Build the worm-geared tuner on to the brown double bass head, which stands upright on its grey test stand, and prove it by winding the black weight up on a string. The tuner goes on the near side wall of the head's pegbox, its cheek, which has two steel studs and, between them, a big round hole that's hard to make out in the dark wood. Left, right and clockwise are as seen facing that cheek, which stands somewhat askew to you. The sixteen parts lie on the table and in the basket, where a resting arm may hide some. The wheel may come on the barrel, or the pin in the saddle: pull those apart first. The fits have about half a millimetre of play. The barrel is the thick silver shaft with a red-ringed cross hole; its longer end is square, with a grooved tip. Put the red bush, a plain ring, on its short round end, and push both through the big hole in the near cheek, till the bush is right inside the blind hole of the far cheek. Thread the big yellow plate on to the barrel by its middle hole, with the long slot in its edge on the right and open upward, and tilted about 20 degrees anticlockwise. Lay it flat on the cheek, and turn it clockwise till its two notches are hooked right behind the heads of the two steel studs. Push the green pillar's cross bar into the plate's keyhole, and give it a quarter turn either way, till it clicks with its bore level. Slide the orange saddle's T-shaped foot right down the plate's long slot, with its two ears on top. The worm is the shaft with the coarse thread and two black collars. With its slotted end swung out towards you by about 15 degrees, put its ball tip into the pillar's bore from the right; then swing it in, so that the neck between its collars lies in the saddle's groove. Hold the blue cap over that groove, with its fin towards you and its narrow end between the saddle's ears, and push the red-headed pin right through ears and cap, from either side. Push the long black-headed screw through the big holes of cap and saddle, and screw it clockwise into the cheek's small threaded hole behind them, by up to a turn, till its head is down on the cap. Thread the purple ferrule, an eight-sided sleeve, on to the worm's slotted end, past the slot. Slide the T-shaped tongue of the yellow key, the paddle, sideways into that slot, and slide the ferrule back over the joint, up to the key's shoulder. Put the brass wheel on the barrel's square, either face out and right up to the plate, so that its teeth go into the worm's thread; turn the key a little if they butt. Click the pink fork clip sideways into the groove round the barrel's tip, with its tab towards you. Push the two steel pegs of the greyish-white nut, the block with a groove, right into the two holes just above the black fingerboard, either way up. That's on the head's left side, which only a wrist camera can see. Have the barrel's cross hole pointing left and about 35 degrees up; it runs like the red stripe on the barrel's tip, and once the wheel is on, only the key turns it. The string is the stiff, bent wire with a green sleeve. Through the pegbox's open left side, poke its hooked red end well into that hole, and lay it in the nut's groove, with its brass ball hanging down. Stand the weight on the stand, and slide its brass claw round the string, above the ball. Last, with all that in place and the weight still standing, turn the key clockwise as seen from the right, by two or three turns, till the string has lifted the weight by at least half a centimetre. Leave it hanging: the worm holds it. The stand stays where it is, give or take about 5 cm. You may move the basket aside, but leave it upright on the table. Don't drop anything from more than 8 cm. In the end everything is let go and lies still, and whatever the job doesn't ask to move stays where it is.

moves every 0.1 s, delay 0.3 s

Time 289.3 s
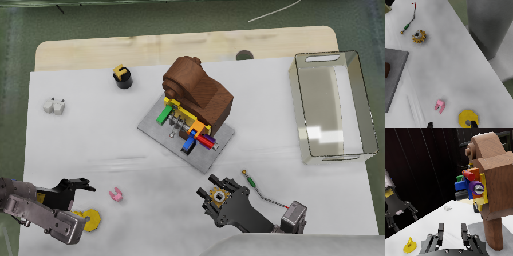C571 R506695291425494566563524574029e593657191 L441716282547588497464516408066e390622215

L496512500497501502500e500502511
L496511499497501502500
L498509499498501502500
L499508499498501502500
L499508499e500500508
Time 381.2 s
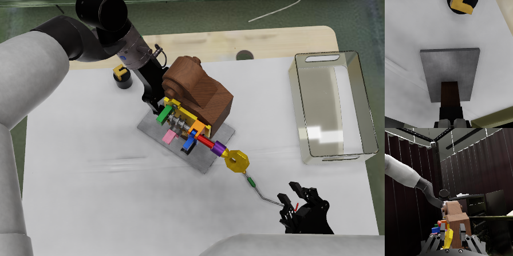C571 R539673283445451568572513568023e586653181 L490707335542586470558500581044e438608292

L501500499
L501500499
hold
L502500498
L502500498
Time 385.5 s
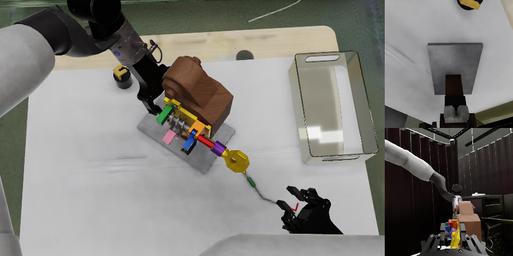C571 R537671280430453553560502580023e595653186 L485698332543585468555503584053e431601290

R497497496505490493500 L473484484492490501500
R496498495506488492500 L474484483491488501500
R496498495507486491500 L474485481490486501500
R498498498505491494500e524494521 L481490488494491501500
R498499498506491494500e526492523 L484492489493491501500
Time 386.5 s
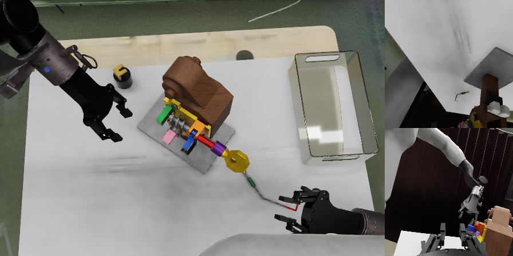C571 R535671274404471507516469594023e618648206 L464684313556573460516537591053e408593275

R500505498511487488500 L493499487488485501500
R500504499511487489500 L494500487488485502500
R499504500510488489500e512489529 L495502488488485502500
R499504501511488489500e513486530 L496502489488485501500
R501506499511487489500 L497503489488485501500
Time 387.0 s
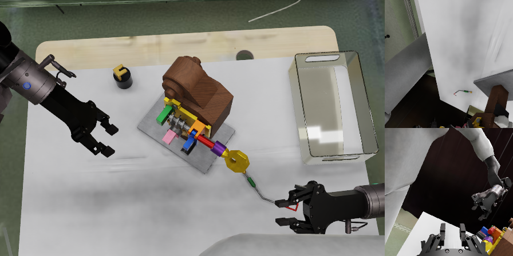C571 R535673273402490483490454588023e625645219 L461682306564566461494555583053e401594268

R501506500512488489500 L497503488488485502500e487510483
R500506502512489490500 L497503488488486502500e487511482
R500505502512489490500e507488525 L498503489488485501500
R500506502512489490500e508485526 L499504489488485501500
R502507501512488489500 L498504489488485501500
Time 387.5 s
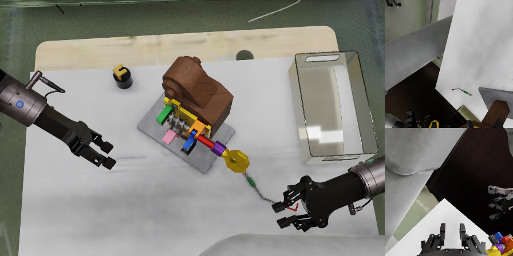C571 R535677273408515463462443572023e628641231 L461683299573558465473572564053e396597261

R501507501513488490500 L498504488488485501500
R500507502513489491500 L497504488487486502500
R500507502513489491500e502490520 L498504488487486502500
R500507502513489491500e502489521 L498504489488485501500e491507478
R502507502513488491500 L498505488488485501500e491507477
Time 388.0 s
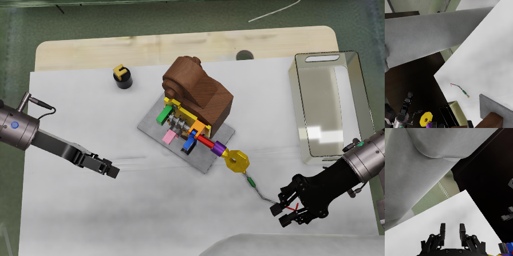C571 R536682273422541452438438548023e629638241 L462684293581552473459583536053e392599252

R501507502513488492500 L499505489488485501500
R500508502513488492500 L500505489487486502500
R500508501513488492500 L501506489487486502500
R500508502514488493500 L502507489488486501500
R500508502514488493500 L503509489488486501500
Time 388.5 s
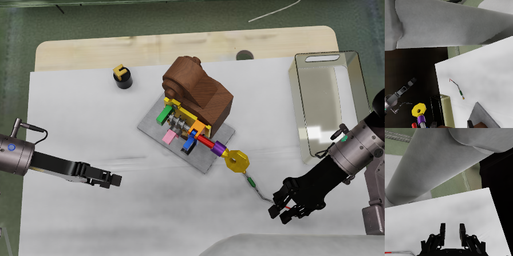C571 R537687274441564450421442519023e628635249 L463686288586548485452587504053e388601243

R501509501513487494500 L505511490487486502500
R501509501513487494500 L507511491487486502500
R501509502513487494500 L511513492488486502500
R500509501513486495500 L513515493488486502500
R501511502513486496500 L518518495487486501500
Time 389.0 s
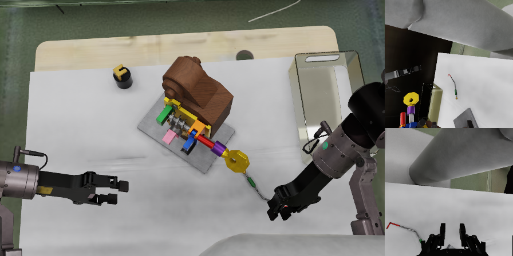C571 R538692275461582458413452487023e626633255 L466689284588547497454584471053e387602237

R501511502512486496500 L521521496487486501500
R500511501510486496500e496494513 L525523497488488502500e504513511
R500510502510487497500e497493512 L527524499489489502500e505517514
R502507502508490498500 L522518499492492500500
R501507501506491498500 L522519499493494500500
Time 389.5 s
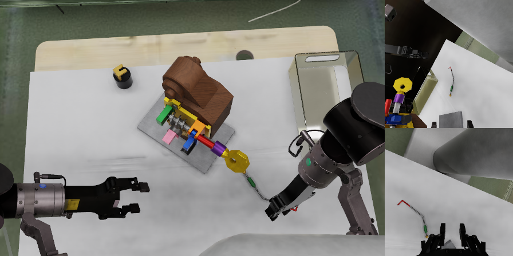C571 R539699277478594472418467454023e623633260 L478699284586550511466572440053e388605240

R501510502506490498500 L525522504492492501500
R501511501506490498500e497495508 L527524503492492501500
R500506499503494499500e500489510 L515516501495495501500
R503509503506491498500 L504506500
R505516508509486497500 L498503502
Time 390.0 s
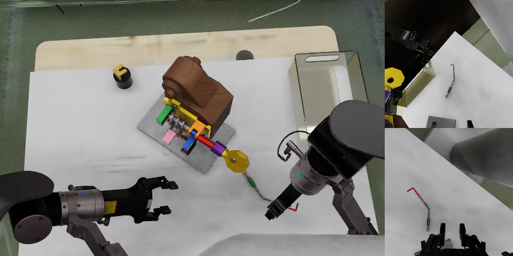C571 R540704278485597480425476438023e622632263 L490708285584552516475564427053e391611247

R504521504508484497500e495499508 L498502501
R505523507508484497500e496487516 L497502501
R509525511507483496500 L497502501
R509525512506484496500 L497502501
R506517507504490497500 L497502501
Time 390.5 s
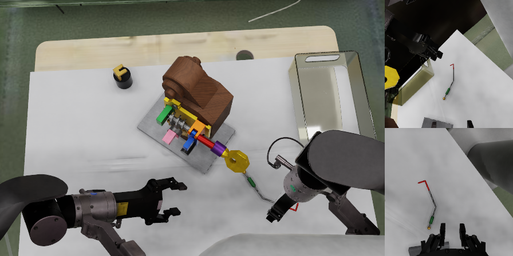C571 R543714283493600493444491418023e620631266 L492709285584552516476562426053e392613250

R504514503502494499500 L497502501
R503516503501495499500e494489513 L498502501
R503516501500497499500e492486517 L499501501
R503511506502497498500
R503509504502497499500
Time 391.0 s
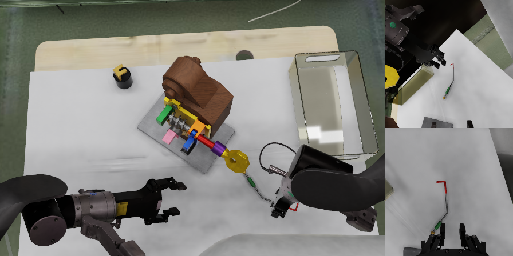C571 R545723286497600498457497410023e617627272 L491710285584552517476562426053e392613250

R501508502e494490511
R502508501500499499500e492487514
R502506505501498499500
R501506503501498499500
R502506502
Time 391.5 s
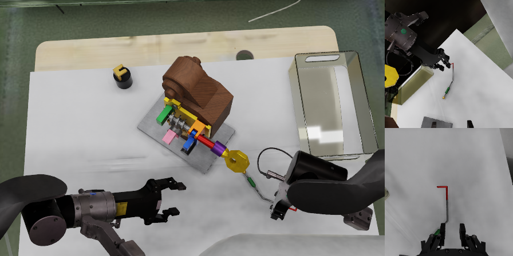C571 R546728287498600500461499408023e614623277 L491710285584552517476562426053e392613250

R501504501e494492508
R500502499e495491507
R501499503
hold
hold
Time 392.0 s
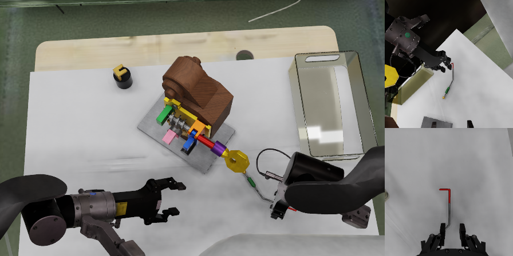C571 R546729287499600500462500408023e612621280 L491710285584552517476562426053e392613250

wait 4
R499503500500499500500
R499506500
R500508500
R500508499e492496507
R499508499e491494509
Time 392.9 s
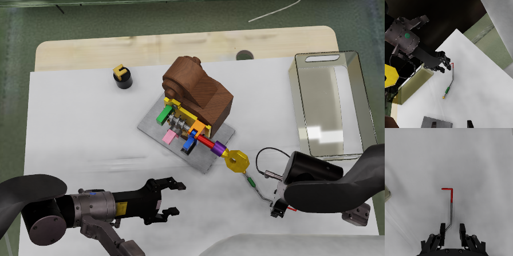C571 R546730288499600501462500407023e611620281 L491710285584552517476562426053e392613250

R500507503
R500507502
R500507501
R500506498
R500506498e494498505
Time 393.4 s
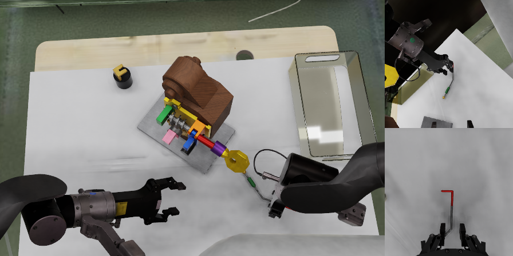C571 R545734289499600501462500407023e608620283 L491710285584552517476562426053e392613250

R500507499e493498505
R501507501
R501504501
R500505499
R500507499
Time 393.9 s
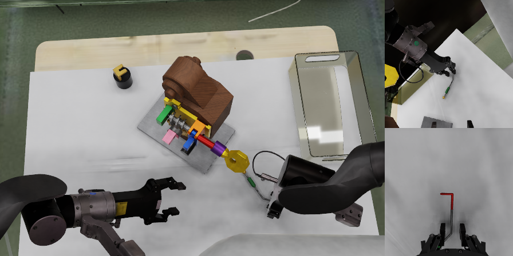C571 R545737289499600501462500407023e606620284 L491710285584552517476562426053e392613250

R500508498
R500505498
R500503498
R500503499
R500503499
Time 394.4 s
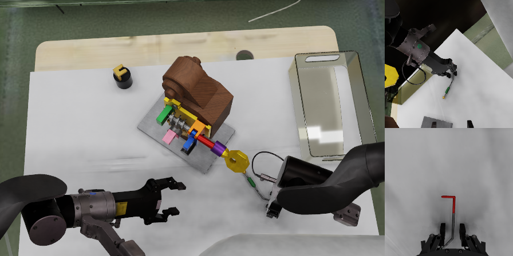C571 R545740289499600501462500407023e605621285 L491710285584552517476562426053e392613250

R500503499
R500502499
R500500500
hold
R500499500
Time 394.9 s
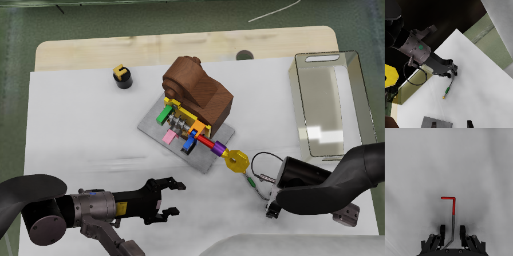C571 R545740289499600501462500407023e604622285 L491710285584552517476562426053e392613250

R501498500
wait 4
R501500498
R501500496
R501501497500500500484
R501501498500500500484
R500501499500500500489
hold
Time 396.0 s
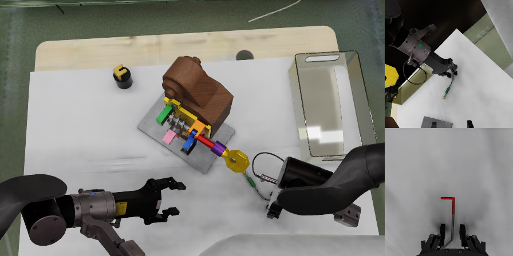C571 R546740288499600501463500407013e605621284 L491710285584552517476562426053e392613250

hold
hold
hold
hold
R500502500
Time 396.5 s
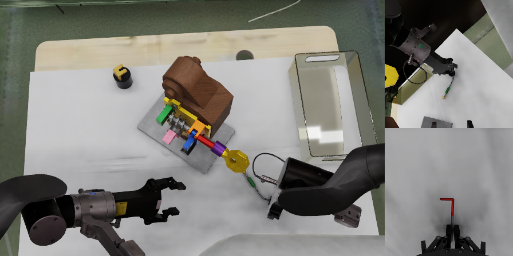C571 R546740288499600501463500407005e605622284 L491710285584552517476562426053e392613250

R500504500
R501503500500500500495
R500501499500500500495
hold
hold
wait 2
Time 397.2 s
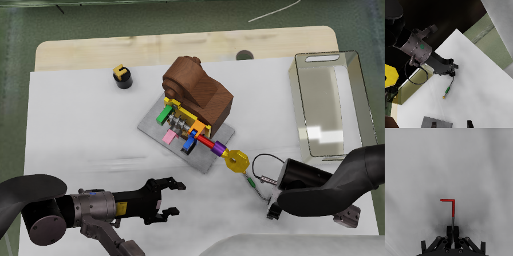C571 R546741288499600501463501407003e605621284 L491710285584552517476562426053e393614251

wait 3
R500490499 L512508503500500500474
R500479499498500500497 L524516506500501500474
R499481504 L523513502500501500482
R497484504495504503497 L522514502500500500495
R496483499489507505497 L527518503
R498487504493506504497 L523514502
R497490505492506504497 L510506499
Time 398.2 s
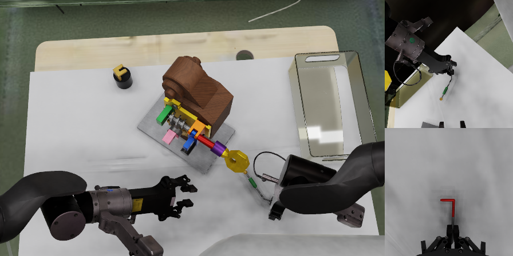C571 R545735286497600494461494408003e607618284 L500715288583553517476563426027e397619257

R493490499487508506497e498489504
R491489502487510506497e497490505
R492490502488509506497
R490491500487509507497
R489491500487510507497
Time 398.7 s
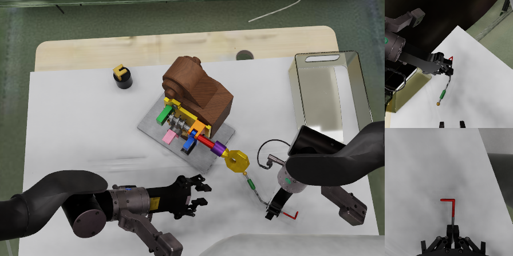C571 R541728283484594471450467420003e608615285 L506719288584552517475563426027e402623261

R488492500487511506497
R487492498487511507497
R487491498487510507497
R488492498487511507497e495502502
R486492498488511507497e496502502
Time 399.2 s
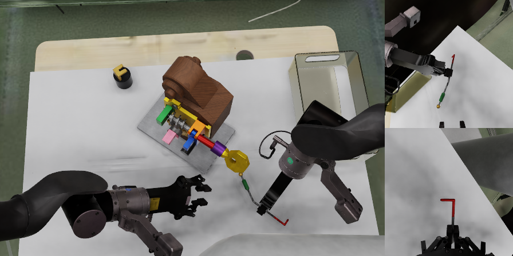C571 R535724281467583455443444440003e608615285 L506719288584552517476563426027e402623261

R489493498489511506497
R487492497488512507497
R487492497488512507497
R486492497488512506497
R485491496488513506497
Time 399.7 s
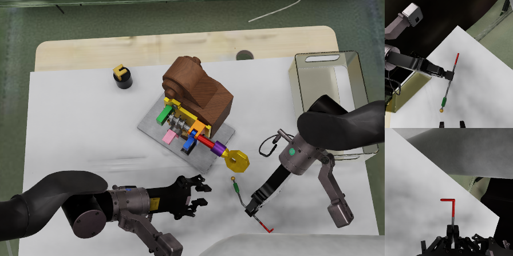C571 R527719279446565446442425468003e607618284 L506719288584552517476563426027e402623261

R484492497489513506497
R486494497491511505497e501505497
R489495498494508504497e500502499
R492498498496506502497
R492497498496505502497
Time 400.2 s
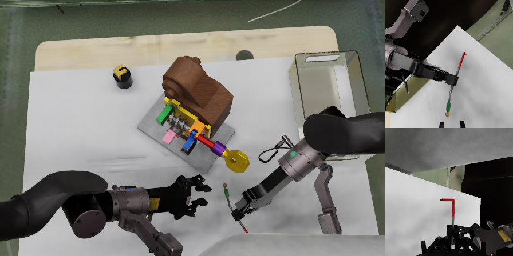C571 R519714277427546449447415499003e608623282 L506719288584552517476563426027e402623261

R494498498497504502497
R493497500497504502497
R493497500497504502497
R493498499498504501497
R494498500498504501497
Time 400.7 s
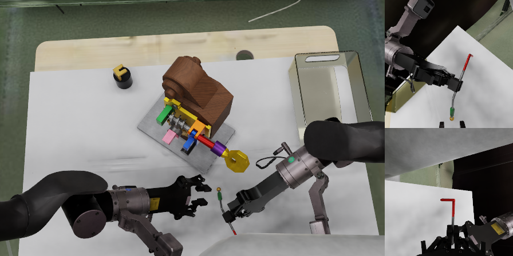C571 R515713276422540452451414509003e608625281 L506719288584552517476563426027e402623261

R497498500
hold
hold
R500500502
R500500502
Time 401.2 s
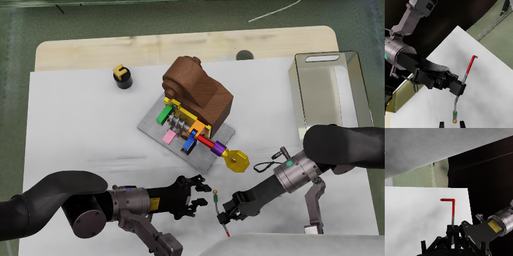C571 R513712275419537455452413514003e609626280 L506719288584552517476563426027e402624262

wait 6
L505504498499501499495
L509507496498501498495
L510506496498501498500
L508505498
L508504500
L508503501
L507503501
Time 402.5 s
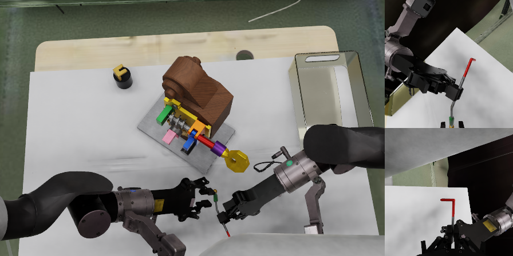C571 R513712275419537455452413514003e609626280 L508721287585551515476562425023e404626263

L507503501
L507504501
L506503501
L503501500
hold
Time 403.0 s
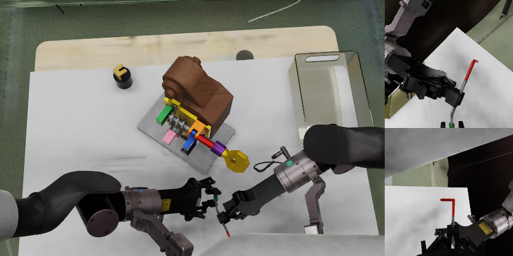C571 R513712275419537455452413514003e609626280 L512723288585551515476562425023e406628264

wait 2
L502499500500500499494
L502499500500500499494
L502499499500500500479
L501499499500500500482
L501499499500500500492
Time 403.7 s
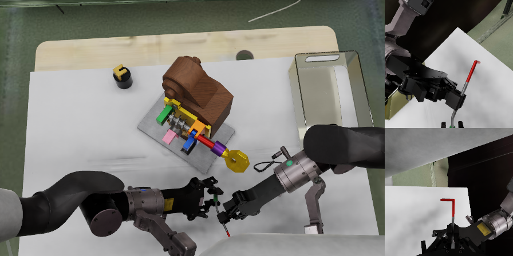C571 R513712275419537455452413514003e609626280 L513724288585551515476562425018e407629265

L501499499500500500492
L501499499500500500492
hold
hold
hold
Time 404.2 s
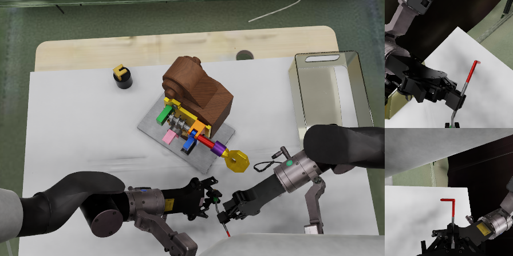C571 R513712275419537455452413514003e609626280 L513724288585551515476562425009e407629265

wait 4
R500500500500500500516
R500500500500500500516
R500500500500500500513
hold
hold
hold
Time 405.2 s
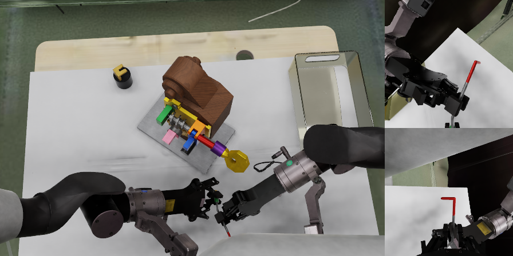C571 R513712275419537455452413514017e609626280 L513723288585551515476562425009e407629265

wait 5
R510495505
R519491510501500500500
R520489512508503501500
R516487509515506502500
R512487506517507502500
R508487504516507503500
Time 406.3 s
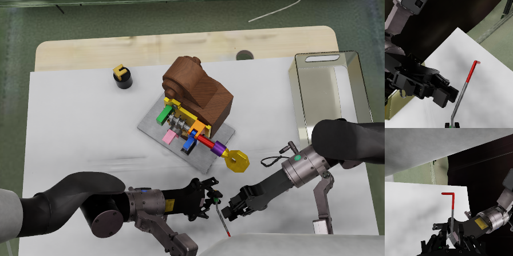C571 R518709279418539458453412510018e613623277 L513723288585551515476562425009e407629265

R505489502514506503500 L485501503497500502492
R505492501512505502500 L470502505495499505492
R504493500510504502500 L462504509495498507492
R504493500510504502500 L465502507494499506492
R504494500511505502500 L465501507494499505492
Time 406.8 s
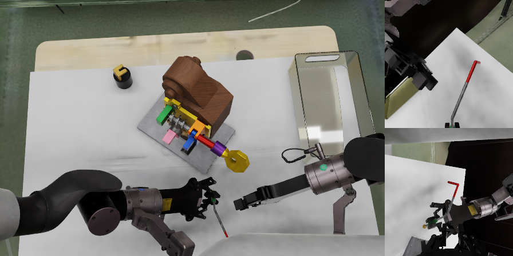C571 R522704282412544480457410489018e626616268 L507724289583554513474558423009e405626264

R504494500511505501500 L463502508495499506492
R504494500510505501500 L463502508495498506492
R504493500510505502500 L463501509494498506492e489490488
R505494499510504502500 L463501509494498506492
R505495498510504502500 L464500512495497505492
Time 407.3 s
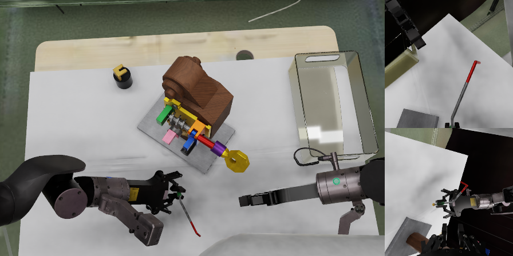C571 R524700284410543497459413473018e632614260 L489725292577564508470546416009e400619260

R505495499511505501500 L464499511494497505492
R505496498510505501500 L464499511494497505492
R504495498510505502500 L465499512494497505492
R504495498510504502500 L465499513494497505492
R504496498509504501500 L465498514494496505492
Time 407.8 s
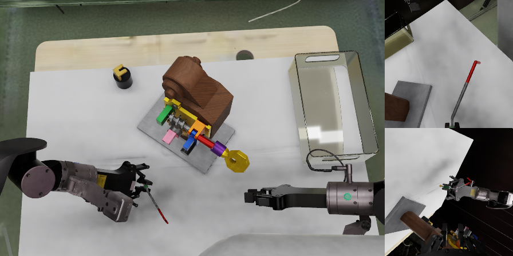C571 R526696286409538516459419457018e636612253 L470725296570572502470532410009e396614257

R505496499510505501500 L466497517494495504492
R505495499510505502500 L468496520494494503492e499500499
R505496498510504502500 L470496521494494503492e501502500
R504496498510504501500 L479494526494493501492
R505496499510505501500 L486493531494492499492
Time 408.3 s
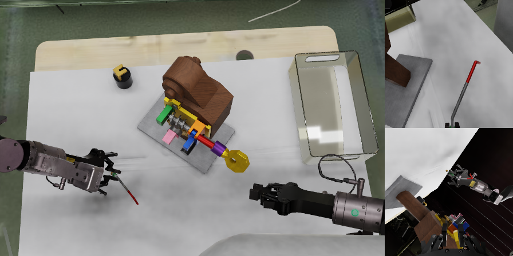C571 R528693287409530529458427446018e637613250 L454724303565576498475519405009e396612257

R504496499510505502500 L490493532495492499492
R504497498510505501500 L500493531497493497492
R504497498510504501500e500508494 L511493531498493495492
R504496498509504502500 L515494530498493494492
R505497500510505502500 L519495527498494494492
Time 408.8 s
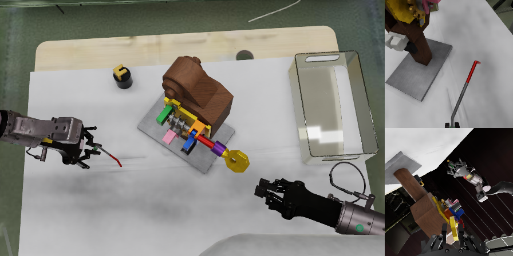C571 R530689288412520543455439435018e637615248 L447720318567575500489510401009e399615262

R504497500510505501500 L523495525499495493492
R504496500510504501500 L525495523499495493492
R504495500510504502500 L525495521499496493492
R504496501510505502500 L527495520499496492492e516517507
R503497500509504501500 L526496518499497493492e515517506
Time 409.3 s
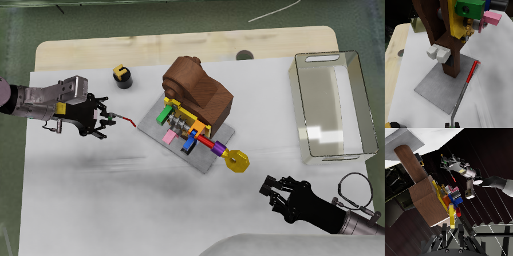C571 R533685289416505553451453427018e636619246 L459715334576565507502508400009e407621269

R502499499506502500500e499509492 L517498510499498495492
Re501505490 L514498508500498497492
R501503499 L513498508500498497492
R500502499 L514498508499499497492
L511499505499499497492
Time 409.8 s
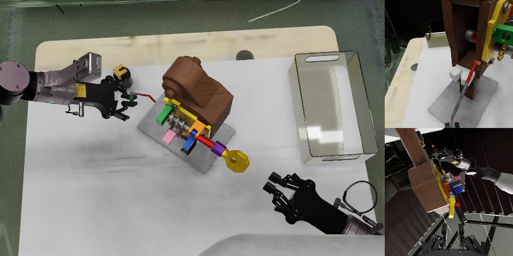C571 R534683290418497557448461424018e635622246 L468713341581558510507507401009e413626272

L509500504
L507500503
Re501502491 L507499503500500498492
Re502503490 L506499504
R502501499 L506501503500499499492
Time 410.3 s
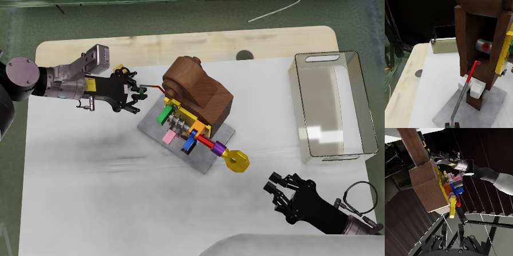C571 R534684290418498557448461424018e636623244 L474712345583554511509506401009e417628274

L506500503
L504500501
L502500499
hold
hold
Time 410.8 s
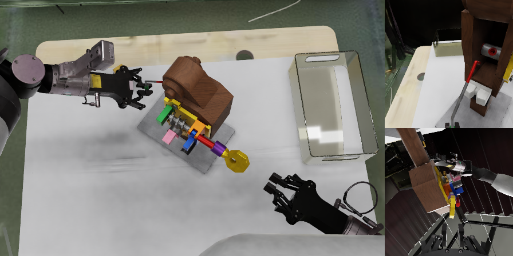C571 R534684289418498557448461424018e636623242 L477712346584553512510507401009e418629275

L502500498
L504500496
L505500494
L504500495
L505500495
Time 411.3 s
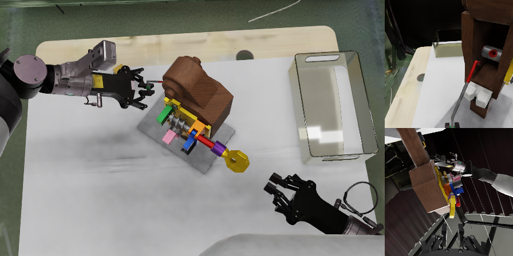C571 R534684289418498557448461424018e636623242 L478712346584553512510507401009e418629275

L505500495499501500492
L505499494
L505499496
L505500495499500501492
L505500495
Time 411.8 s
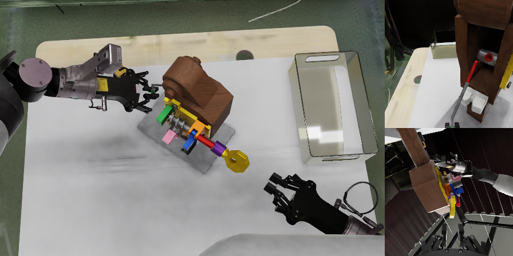C571 R534684289418498557448461424018e636623242 L480711344584553511510506401009e416628274

L505499495
L504500495
L504502495
L504504496
L503504496
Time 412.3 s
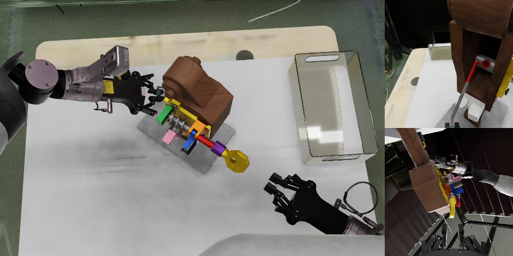C571 R534684289418498557448461424018e636623242 L483711342584553511510505401009e415627274

L504505495
L505506495
L504505495
L503503496
L501501498
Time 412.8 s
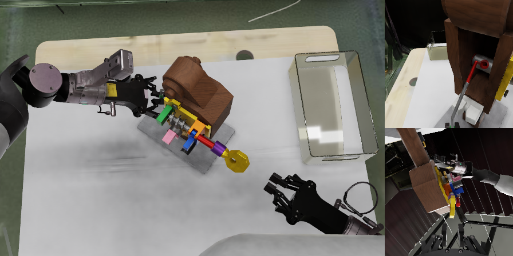C571 R534684289418498557448461424018e636623242 L485713341584554511510505401009e415627273

L500501498
L500501498
L501501498
L501501498
L500501498
L500501498
L500501498
L500501498
L500501499
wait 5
L500502498
L501502498500501501492
L501502498
L502501499
L502500499
